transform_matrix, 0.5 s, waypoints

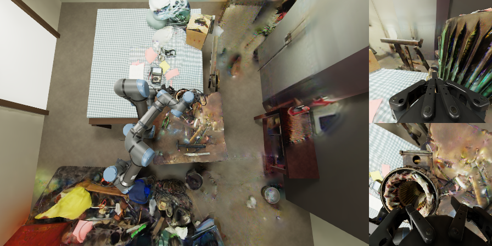R 383 579 205, -5 10 -99, 76 -64 -10, 87. L 233 703 82, 83 47 -31, 49 -87 0, 1. Camera 480 245 1391, -5 14 -99, 94 35 0
right matrix: 0.645 0.763 -0.046 0.383 0.763 -0.638 0.103 0.579 0.049 -0.101 -0.994 0.205; gripper: 0.087
left matrix: 0.273 0.495 0.825 0.233 0.152 -0.869 0.471 0.703 0.950 -0.003 -0.312 0.082; gripper: 0.001

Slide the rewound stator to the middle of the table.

right matrix: 0.643 0.764 -0.045 0.380 0.764 -0.637 0.108 0.582 0.053 -0.104 -0.993 0.187
left matrix: 0.272 0.494 0.826 0.235 0.151 -0.869 0.471 0.702 0.950 -0.004 -0.311 0.082; gripper: 0.000
